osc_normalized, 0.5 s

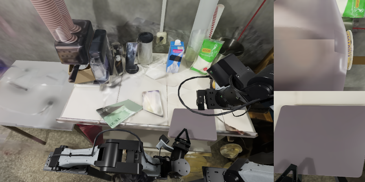R 216 -234 409, 40 0 -92, 7 -100 3, 98. L 170 -176 170, 95 -31 -5, 5 -1 100, 76. Camera -77 -1 868, 58 9 -81, 9 -99 -4

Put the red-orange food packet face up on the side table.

[-0.004, 0.003, -0.002, 0.002, -0.003, -0.006, -1.00, 0.001, -0.002, 0.000, 0.000, 0.000, 0.000, -0.52]
